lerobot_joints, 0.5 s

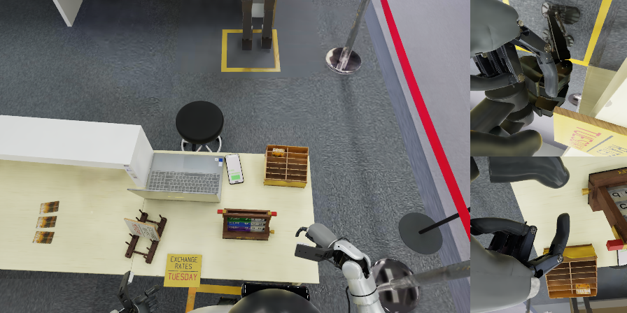R joints -10 -28 10 -114 24 48 11, 345 -176 248, -1 64 -76, 100 1 0, 32, tips 69 92 120, 67 123 143, 46 91 76, 21 106 83, 1 113 79. L joints 19 31 -16 -66 73 -16 19, 173 367 16, 55 -84 -1, 0 -2 100, 36, tips 60 -104 106, 57 -140 125, 32 -104 59, 13 -114 66, -8 -116 61. Camera 71 36 1385, 47 3 -88, 6 -100 0
{"right_j1.pos": -9.8, "right_j2.pos": -27.6, "right_j3.pos": 10.5, "right_j4.pos": -114.2, "right_j5.pos": 23.7, "right_j6.pos": 48.3, "right_j7.pos": 10.9, "right_grip.pos": 32, "right_thumb_x.pos": 68.6, "right_thumb_y.pos": 91.7, "right_thumb_z.pos": 120.2, "right_index_x.pos": 66.6, "right_index_y.pos": 123.0, "right_index_z.pos": 143.4, "right_middle_x.pos": 45.8, "right_middle_y.pos": 90.6, "right_middle_z.pos": 75.6, "right_ring_x.pos": 20.7, "right_ring_y.pos": 105.8, "right_ring_z.pos": 83.2, "right_little_x.pos": 1.1, "right_little_y.pos": 113.3, "right_little_z.pos": 78.8, "left_j1.pos": 19.0, "left_j2.pos": 30.6, "left_j3.pos": -16.4, "left_j4.pos": -66.3, "left_j5.pos": 73.4, "left_j6.pos": -15.9, "left_j7.pos": 19.5, "left_grip.pos": 34, "left_thumb_x.pos": 59.6, "left_thumb_y.pos": -104.1, "left_thumb_z.pos": 105.6, "left_index_x.pos": 57.2, "left_index_y.pos": -139.7, "left_index_z.pos": 125.0, "left_middle_x.pos": 31.9, "left_middle_y.pos": -103.6, "left_middle_z.pos": 59.1, "left_ring_x.pos": 12.9, "left_ring_y.pos": -113.7, "left_ring_z.pos": 66.1, "left_little_x.pos": -8.3, "left_little_y.pos": -115.6, "left_little_z.pos": 61.1}

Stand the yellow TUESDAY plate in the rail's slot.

{"right_j1.pos": -9.8, "right_j2.pos": -27.6, "right_j3.pos": 10.5, "right_j4.pos": -114.2, "right_j5.pos": 23.7, "right_j6.pos": 48.3, "right_j7.pos": 10.9, "right_grip.pos": 36, "right_thumb_x.pos": 68.6, "right_thumb_y.pos": 91.7, "right_thumb_z.pos": 120.2, "right_index_x.pos": 66.2, "right_index_y.pos": 122.1, "right_index_z.pos": 143.1, "right_middle_x.pos": 45.8, "right_middle_y.pos": 90.6, "right_middle_z.pos": 75.6, "right_ring_x.pos": 20.7, "right_ring_y.pos": 105.8, "right_ring_z.pos": 83.2, "right_little_x.pos": 1.1, "right_little_y.pos": 113.3, "right_little_z.pos": 78.8, "left_j1.pos": 17.3, "left_j2.pos": 28.1, "left_j3.pos": -15.8, "left_j4.pos": -62.9, "left_j5.pos": 72.0, "left_j6.pos": -17.5, "left_j7.pos": 20.0, "left_grip.pos": 33, "left_thumb_x.pos": 59.6, "left_thumb_y.pos": -104.4, "left_thumb_z.pos": 105.3, "left_index_x.pos": 57.1, "left_index_y.pos": -139.2, "left_index_z.pos": 124.9, "left_middle_x.pos": 31.9, "left_middle_y.pos": -103.6, "left_middle_z.pos": 59.1, "left_ring_x.pos": 12.9, "left_ring_y.pos": -113.7, "left_ring_z.pos": 66.1, "left_little_x.pos": -8.3, "left_little_y.pos": -115.6, "left_little_z.pos": 61.1}
